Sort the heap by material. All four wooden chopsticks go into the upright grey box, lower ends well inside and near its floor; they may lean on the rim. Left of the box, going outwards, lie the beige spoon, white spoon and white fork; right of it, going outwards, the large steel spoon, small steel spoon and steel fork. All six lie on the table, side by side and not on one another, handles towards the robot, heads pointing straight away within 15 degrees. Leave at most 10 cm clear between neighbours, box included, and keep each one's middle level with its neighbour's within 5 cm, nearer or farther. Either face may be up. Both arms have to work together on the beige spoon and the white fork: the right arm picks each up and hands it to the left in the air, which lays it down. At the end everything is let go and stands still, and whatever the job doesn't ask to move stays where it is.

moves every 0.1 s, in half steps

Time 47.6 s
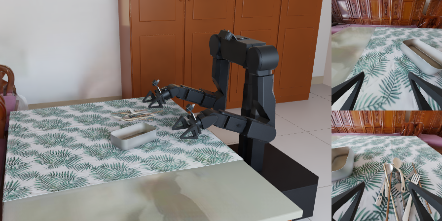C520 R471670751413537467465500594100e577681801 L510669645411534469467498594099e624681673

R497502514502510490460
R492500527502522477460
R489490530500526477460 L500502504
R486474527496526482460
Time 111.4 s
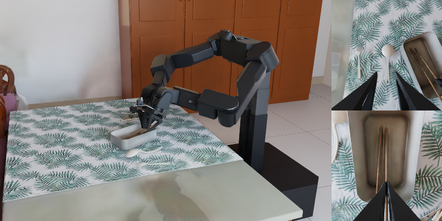C520 R471681688481597483432500574005e494611768 L476664645455587479464504593040e564627621

R502510494500500500512
R502504494500500500510
R500504494
R500504494
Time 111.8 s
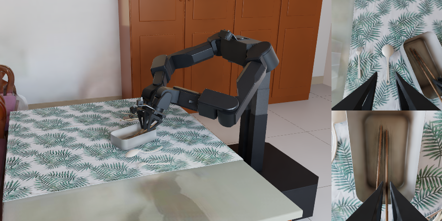C520 R471681688481597482432500574015e494612767 L476664645455587479464504593040e564627621

R500504494
R502504494
R501502496
hold
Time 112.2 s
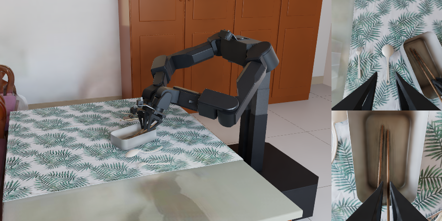C520 R471682688481597483432500574015e494611767 L476664645455587479464504593040e564627621

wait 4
R496470505
R494440511
R498432533497500503510
R499434555493502506510
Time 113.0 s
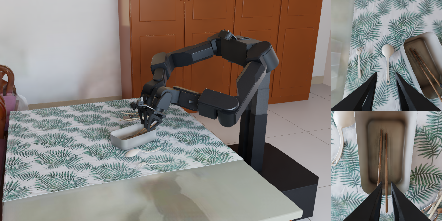C520 R471676689480596483432499574019e493608769 L476664645455587479464504593040e564627621

R504464553497502501506
R512482554497502501500
R518490556495502502500
R523492570495500502500
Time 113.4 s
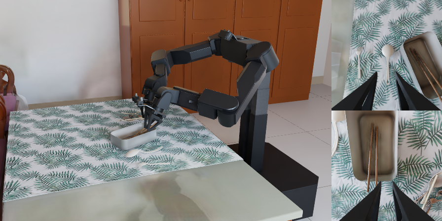C520 R472672702478596482435499576024e492607782 L476664645455587479464504593040e564627621

R511498585497504503500
R520500580497502503500
R524498573495502502500
R524500575495502502500
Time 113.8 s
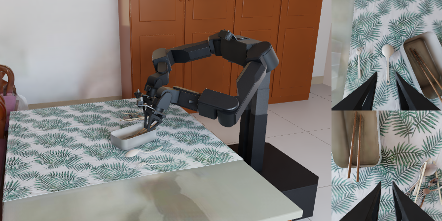C520 R474672717474595481438499578024e493607797 L476664645455587479464504593040e564627621

R520500578497502503500
R520496578497504503500
R521496576
R521498576496502500500
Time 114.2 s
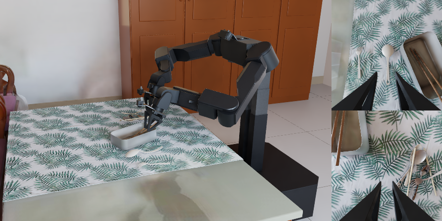C520 R476673730472594481440498580024e496608810 L476664645455587479464504593040e564627621

R519496577495504502500
R519496577497504503500
R521496576497504503500
R519496575495504502500
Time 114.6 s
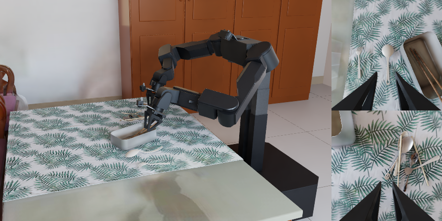C520 R479674747469593480444499583024e502607826 L476664645455587479464504593040e564627621

R518500573495504502500
R516502568497504503500
R517504553497502501500
R512500536
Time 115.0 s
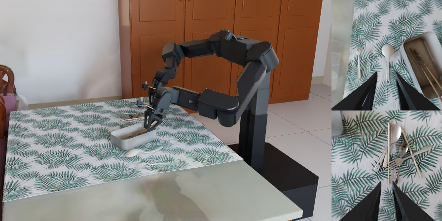C520 R480675759467592479446499584024e509606837 L476664645455587479464504593040e564627621

R506506519
R500514504
R500520500
R496518505
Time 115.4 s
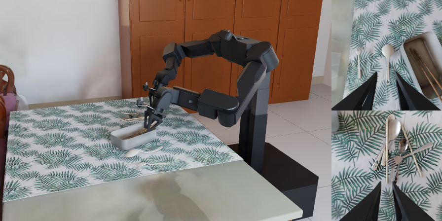C520 R481678761466592479445500584024e510607839 L476664645455587479464504593040e564627621

R495514502
R497514501
R498516499
R497518501
